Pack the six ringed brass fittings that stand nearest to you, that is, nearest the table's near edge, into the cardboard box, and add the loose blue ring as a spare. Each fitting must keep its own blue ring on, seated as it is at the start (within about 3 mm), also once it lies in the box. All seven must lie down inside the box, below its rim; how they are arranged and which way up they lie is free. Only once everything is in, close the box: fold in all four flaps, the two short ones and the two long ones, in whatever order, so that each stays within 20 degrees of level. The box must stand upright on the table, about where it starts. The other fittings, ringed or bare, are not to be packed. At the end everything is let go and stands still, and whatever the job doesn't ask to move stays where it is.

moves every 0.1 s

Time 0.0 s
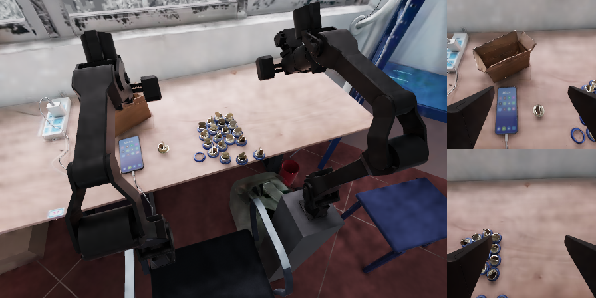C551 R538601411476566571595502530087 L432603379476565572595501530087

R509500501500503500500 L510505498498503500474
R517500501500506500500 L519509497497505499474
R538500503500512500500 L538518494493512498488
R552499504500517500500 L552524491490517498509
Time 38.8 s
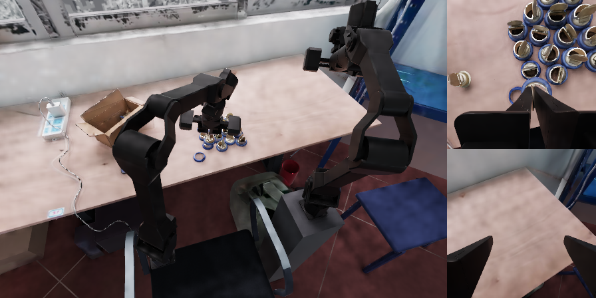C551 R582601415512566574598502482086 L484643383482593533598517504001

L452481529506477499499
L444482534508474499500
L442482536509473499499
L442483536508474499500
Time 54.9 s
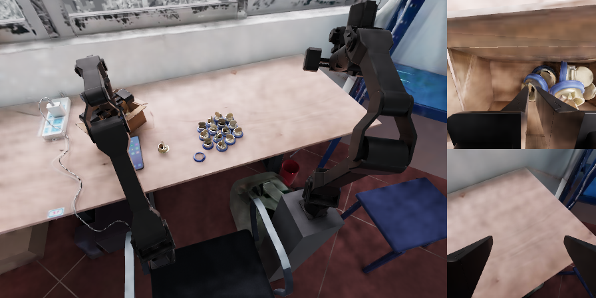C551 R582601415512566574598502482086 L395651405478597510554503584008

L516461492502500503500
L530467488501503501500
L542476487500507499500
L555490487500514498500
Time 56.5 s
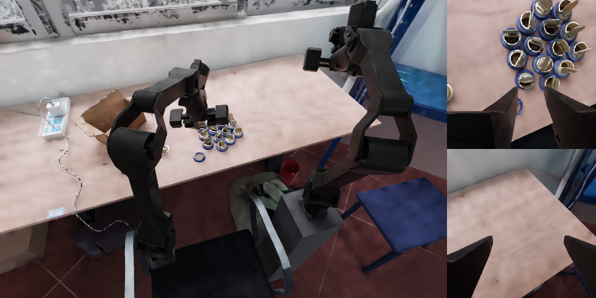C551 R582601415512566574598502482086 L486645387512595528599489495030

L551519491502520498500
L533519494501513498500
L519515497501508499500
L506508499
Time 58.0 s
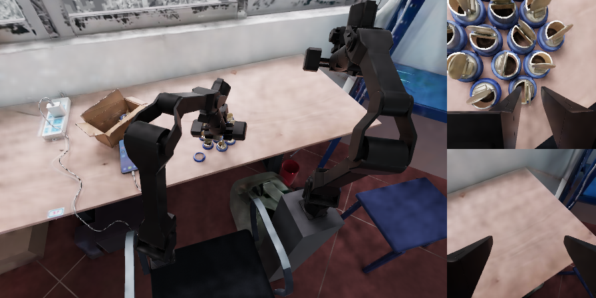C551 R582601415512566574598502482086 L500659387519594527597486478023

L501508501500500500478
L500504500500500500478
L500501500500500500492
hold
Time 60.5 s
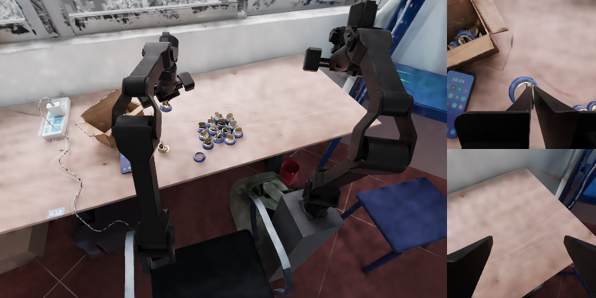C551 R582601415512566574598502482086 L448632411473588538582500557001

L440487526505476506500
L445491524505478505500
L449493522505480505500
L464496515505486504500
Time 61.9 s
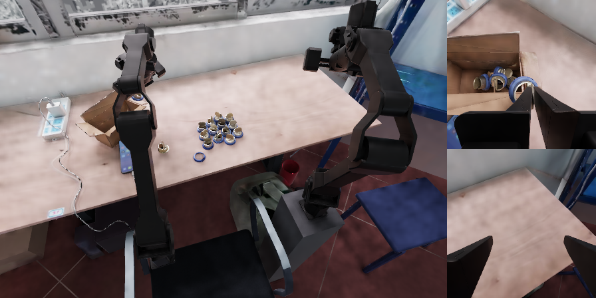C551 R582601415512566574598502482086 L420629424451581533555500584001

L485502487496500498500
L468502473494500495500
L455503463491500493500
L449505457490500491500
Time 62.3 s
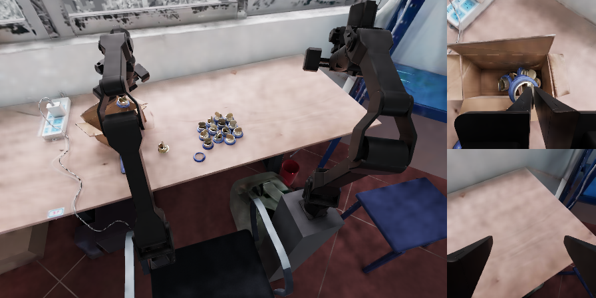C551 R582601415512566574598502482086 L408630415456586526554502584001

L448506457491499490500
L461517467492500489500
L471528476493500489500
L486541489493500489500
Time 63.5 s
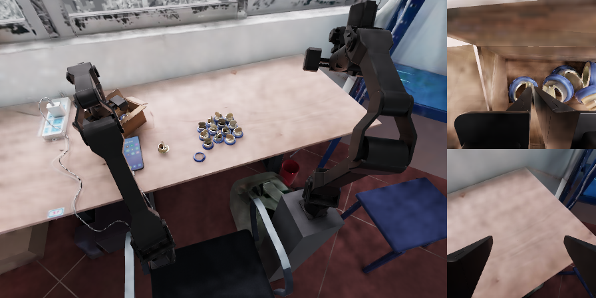C551 R582601415512566574598502482086 L391656399481598508554504584003

L501503501500500500509
L500500500500500500505
L500499500500500500494
L500500500500500500507
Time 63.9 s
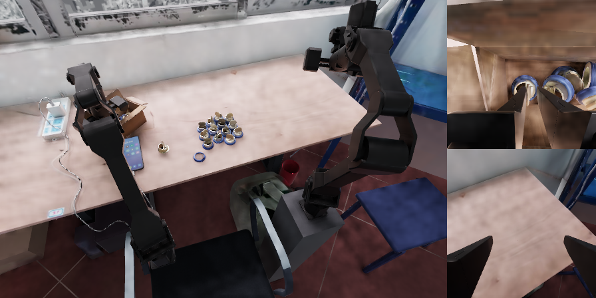C551 R582601415512566574598502482086 L391656399481598508554503584009

hold
L500502500500500500505
hold
hold
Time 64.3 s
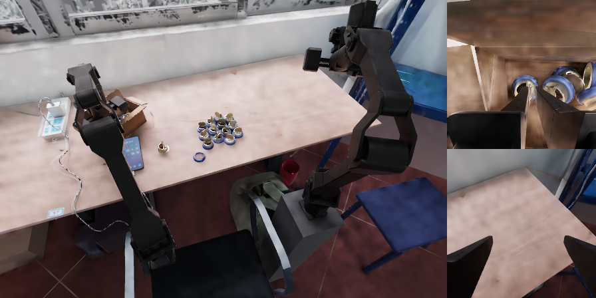C551 R582601415512566574598502482086 L391656399481598508554503584008

hold
hold
L501490499
L502480499
L506464496501500502500
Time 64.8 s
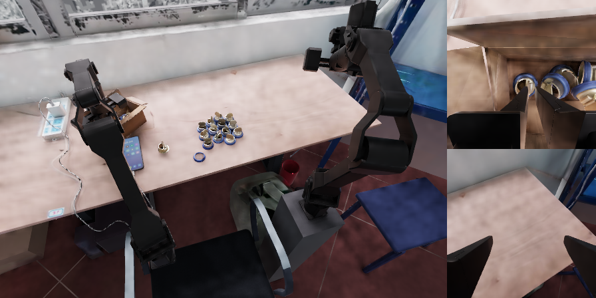C551 R582601415512566574598502482086 L391651399481598508554504584008

L512456494502500502500
L523460492502499502500
L532470490501497502500
L548487486500495500500
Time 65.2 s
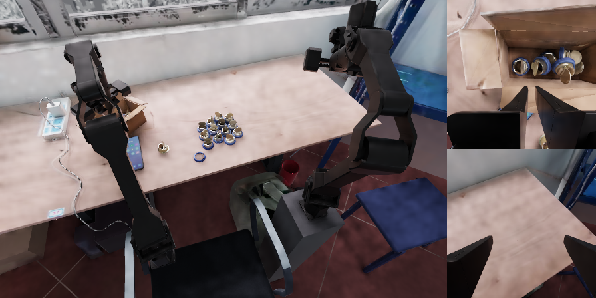C551 R582601415512566574598502482086 L402637396477597510552504586008

L560497483500494499500
L566506482499494499540
L565510481499494499540
L565512481500495500536
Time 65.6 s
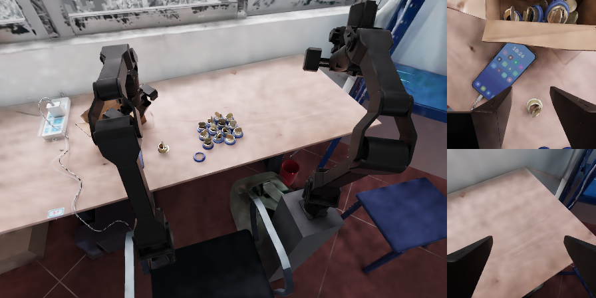C551 R582601415512566574598502482086 L427638388477597507544504589050

L565515482500496500514
L564515482
L565514482
L564515482
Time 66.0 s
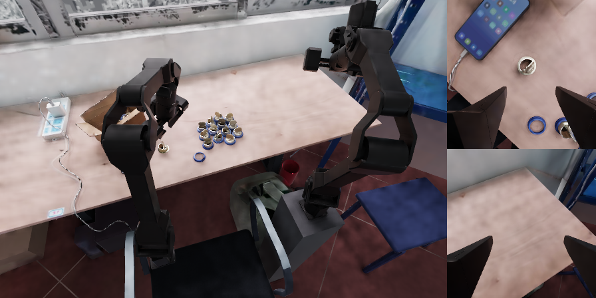C551 R582601415512566574598502482086 L453643381475597506542505591057

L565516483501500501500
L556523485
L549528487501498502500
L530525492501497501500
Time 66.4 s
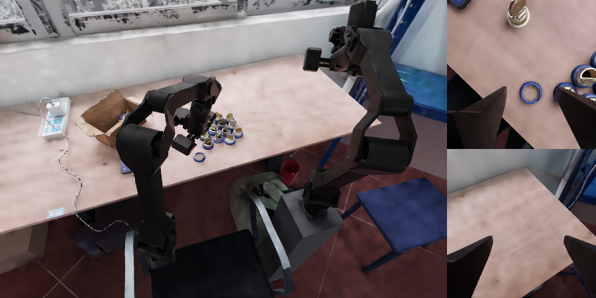C551 R582601415512566574598502482086 L474652375472596508541505591057

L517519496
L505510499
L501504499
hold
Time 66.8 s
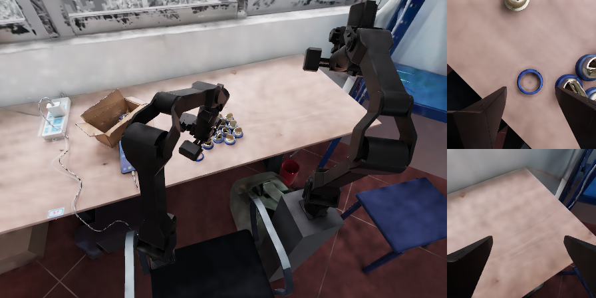C551 R582601415512566574598502482086 L477655374472596508540504592057

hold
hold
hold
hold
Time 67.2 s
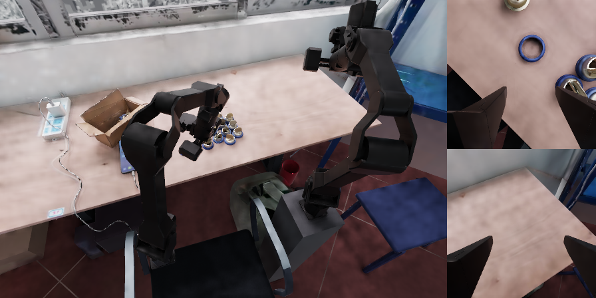C551 R582601415512566574598502482086 L477655374472596508540504592057

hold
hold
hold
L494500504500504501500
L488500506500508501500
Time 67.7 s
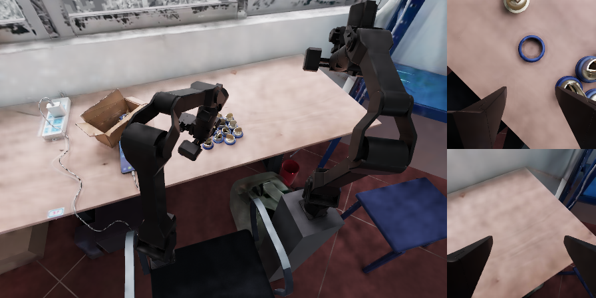C551 R582601415512566574598502482086 L475655375471595509542504591057

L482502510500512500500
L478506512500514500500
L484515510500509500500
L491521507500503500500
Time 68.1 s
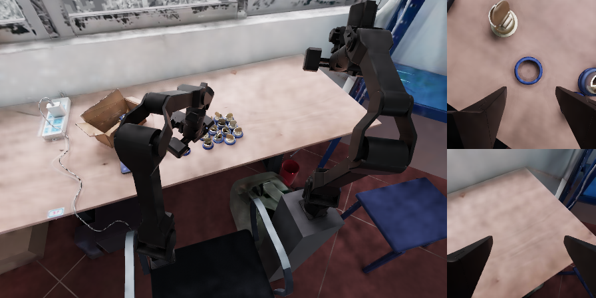C551 R582601415512566574598502482086 L468659379473596513555504583057

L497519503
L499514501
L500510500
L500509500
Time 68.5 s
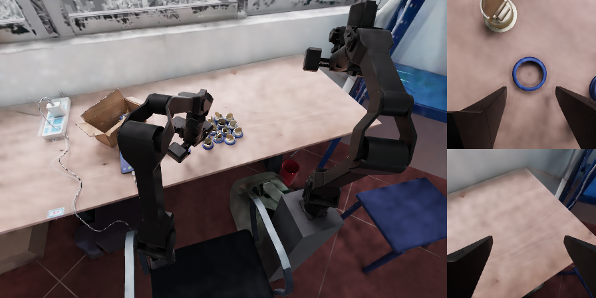C551 R582601415512566574598502482086 L467665379474596512554504584057

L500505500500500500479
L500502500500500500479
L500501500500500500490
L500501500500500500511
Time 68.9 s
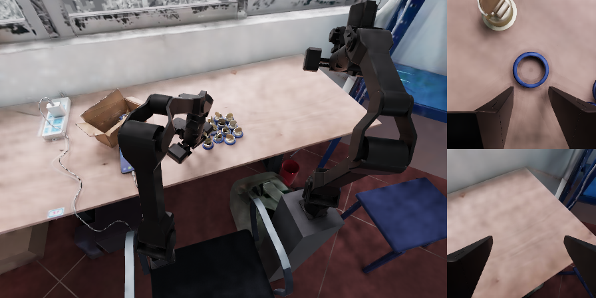C551 R582601415512566574598502482086 L467666379474596513554504584037

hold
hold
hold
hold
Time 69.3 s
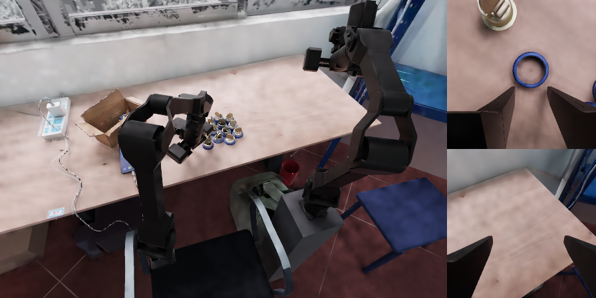C551 R582601415512566574598502482086 L467666379474596513554504584037

L498497501500500500522
L497493502500500500522
L491494506500500500511
L486496510500500500495
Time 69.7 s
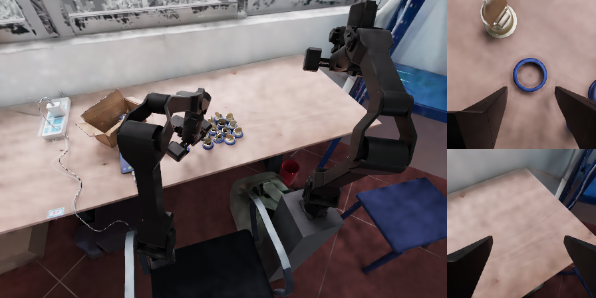C551 R582601415512566574598502482086 L465664381473596513554504584056

L488501509
L493505505
L497507502
L499507500
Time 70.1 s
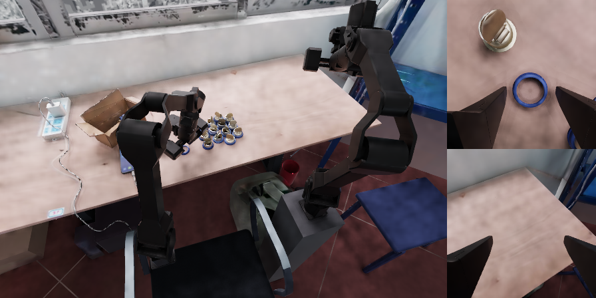C551 R582601415512566574598502482086 L462666383474596513554504584058

L501505500500501500479
L500503500500501500479
L500502499500500500491
L500502499
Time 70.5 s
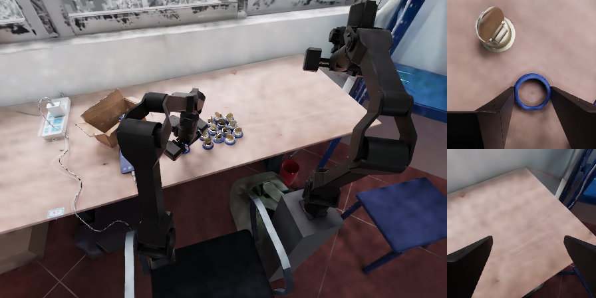C551 R582601415512566574598502482086 L462666383474596513555503584040

hold
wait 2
L500491499
L500483499
L499468499
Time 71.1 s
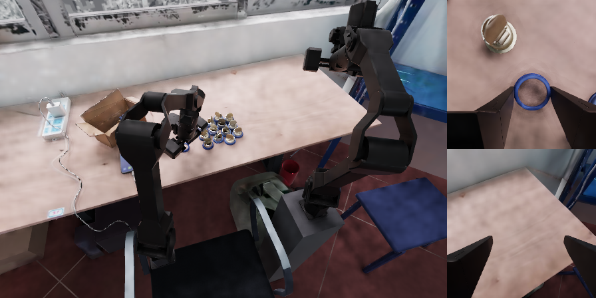C551 R582601415512566574598502482086 L462662383473596512555504584040

L498456500
L485458506
L474466511500498500500
L459473517
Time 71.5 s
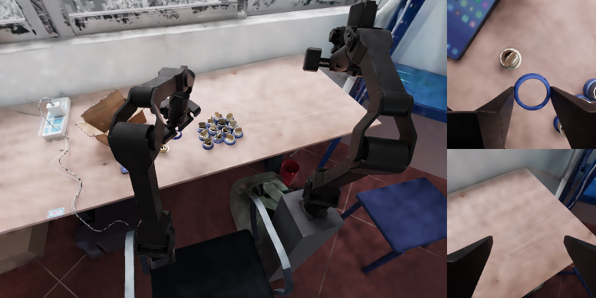C551 R582601415512566574598502482086 L455647386474596512553504584040

L449473520501498500500
L445475522501498501500
L445474523
L445477523
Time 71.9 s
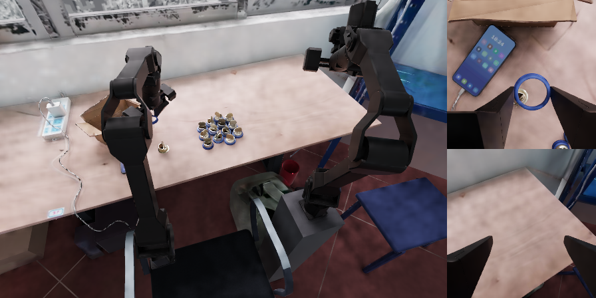C551 R582601415512566574598502482086 L434638395473596512551504586040

L444481523501501501500
L448487522
L453492520501502502500
L467496514
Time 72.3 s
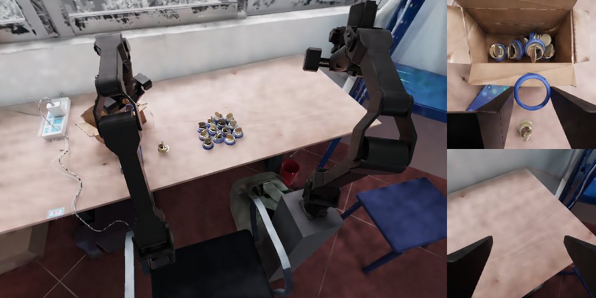C551 R582601415512566574598502482086 L414634403473595513553504585040

L478498509
L492498504
L498499501
hold
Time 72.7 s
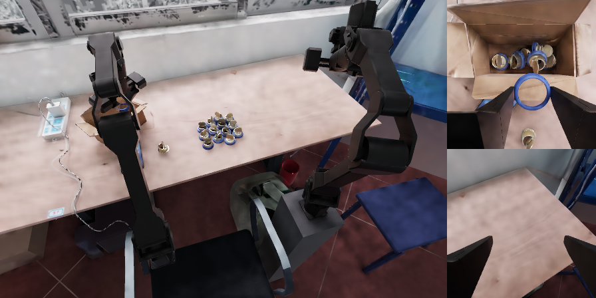C551 R582601415512566574598502482086 L410634405473595513553504585040

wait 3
L491499501502500502500
L482498501503500503500
L465497501504500506500
L453497501504500508500
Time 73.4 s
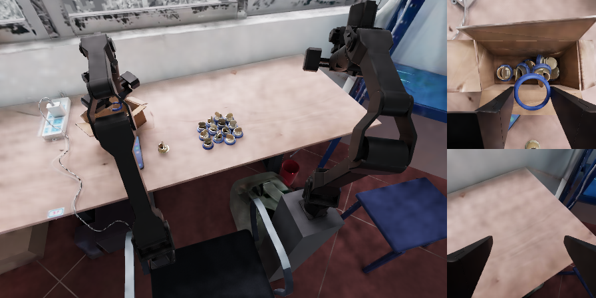C551 R582601415512566574598502482086 L401634405468593517554503584040

L458512501501501504500
L470525502499501499500
L486536502497501494500
L493541501495500492500
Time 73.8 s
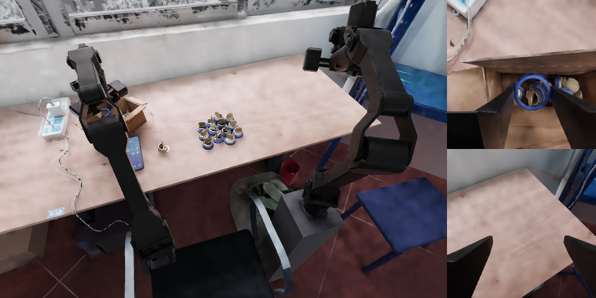C551 R582601415512566574598502482086 L390644405471594516554503584040

L497533500495500494500
L499523500497500496500
L499514500
L499512500499500498500
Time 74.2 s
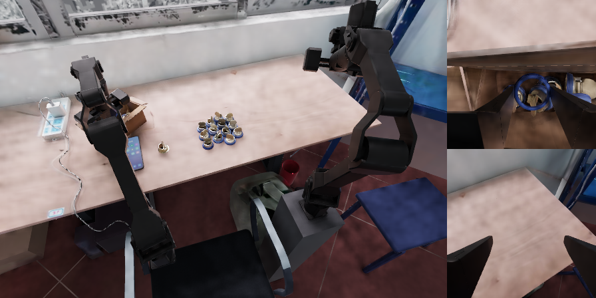C551 R582601415512566574598502482086 L390653405475596512554503584040

L499508500499500498510
L499502500500500499510
L500499500500500500507
hold
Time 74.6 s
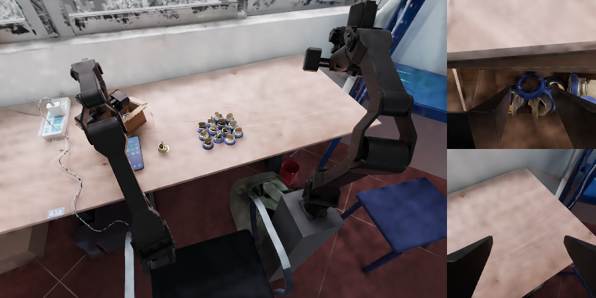C551 R582601415512566574598502482086 L390655405477597511554503584048

hold
hold
hold
L501492500501500502500
L501483499502500503500
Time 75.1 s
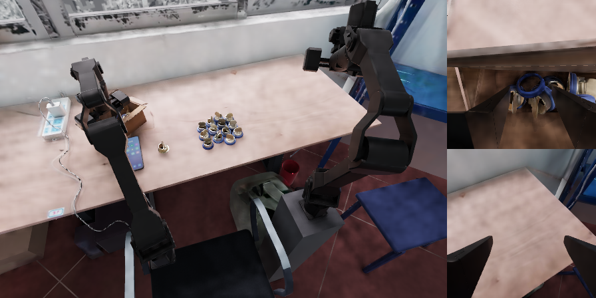C551 R582601415512566574598502482086 L390653405476596512555503584048

L501469497503500505500
L501462496504500506500
L500459488505500504538
L498459482505500502538
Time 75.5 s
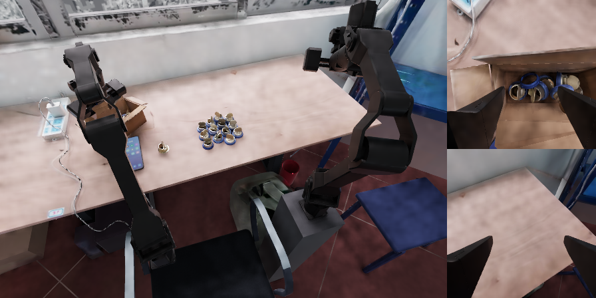C551 R582601415512566574598502482086 L390638403470594518555502584073

L492471472508503496524
L486482466511506491500
L487492472510506491500
L491494483507504494500
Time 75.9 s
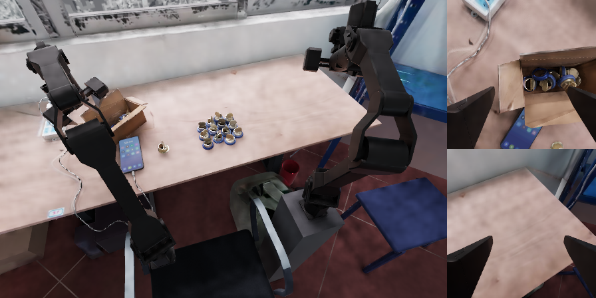C551 R582601415512566574598502482086 L386631391481593531558486580086

L498497493503502498500
L499499498
hold
hold
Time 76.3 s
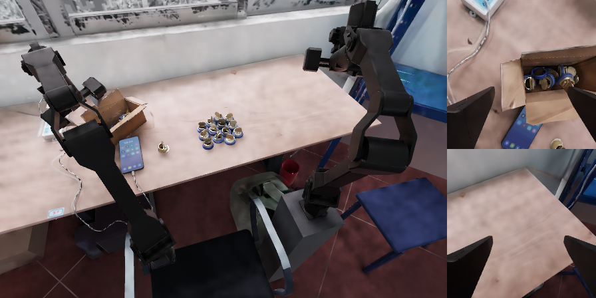C551 R582601415512566574598502482086 L385630390482593533559483579086

hold
hold
L499510500
L498520499
L497532498
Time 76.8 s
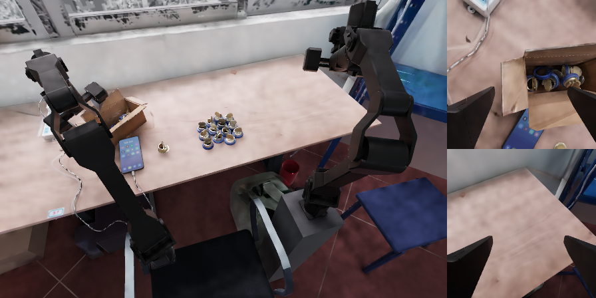C551 R582601415512566574598502482086 L385636390482593533559483579086

L497536498
L501521504
L506505510
L510489515
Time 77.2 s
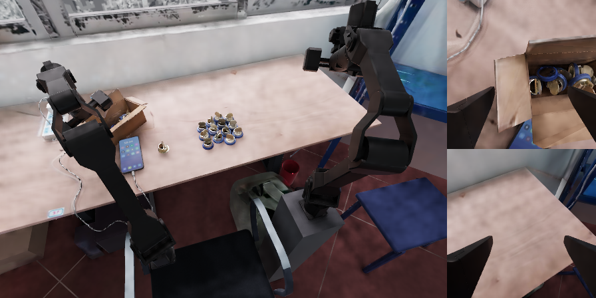C551 R582601415512566574598502482086 L386642392482593533559483579086

L513483518
L515490522
L518499526
L516509523
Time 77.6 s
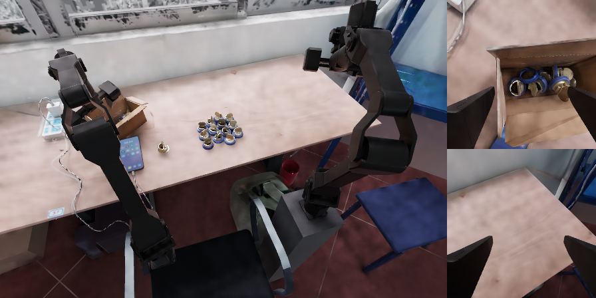C551 R582601415512566574598502482086 L391639399481593533559484579086

L514514521
L511508518
L510504516
L512493513501500499500
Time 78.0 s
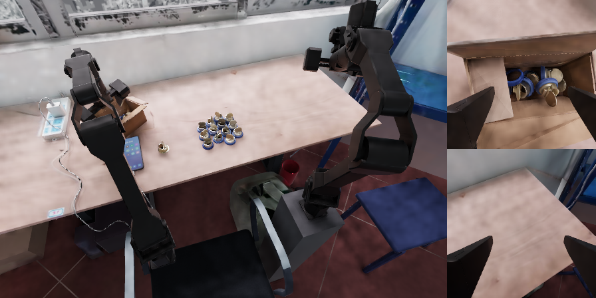C551 R582601415512566574598502482086 L396642407481593533559484579087

L514490510
L522485506500500502500
L529480503501501506500
L541493494503503516500
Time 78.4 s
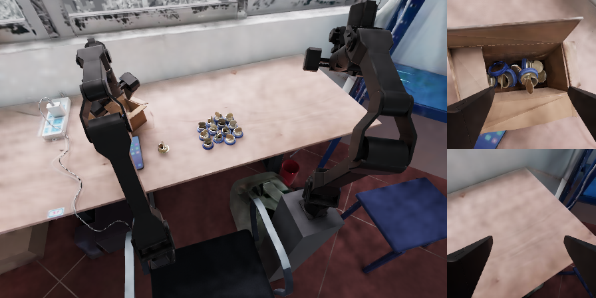C551 R582601415512566574598502482086 L406636409476591534561487578087

L549506487505504524500
L547517486505504524500
L540516489506504521500
L523521494507506515500
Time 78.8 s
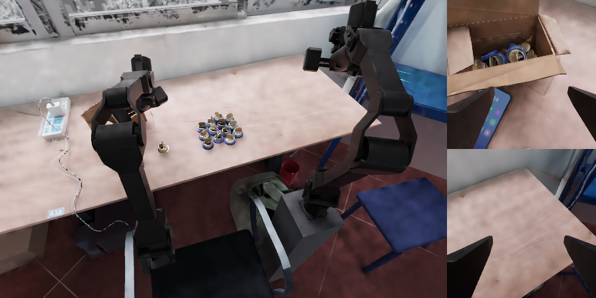C551 R582601415512566574598502482086 L423642405453577543569502572087

L513529500507508510500
L497520508504504504500
L488506513502500502500
L484489514501498501500
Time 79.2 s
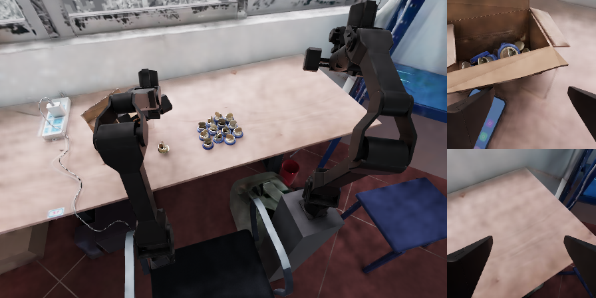C551 R582601415512566574598502482086 L422648408450571550572503569087

L484483512500497500500
L489480510
L493485507501498501500
L512496507503505503500
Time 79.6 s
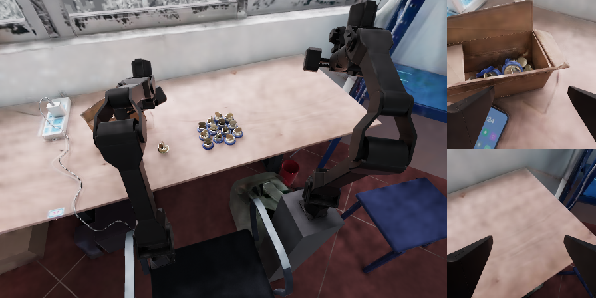C551 R582601415512566574598502482086 L419642411449570549571503570087

L529502510506511505500
L535514520507514506500
L532521529508513506500
L526528537508510505500
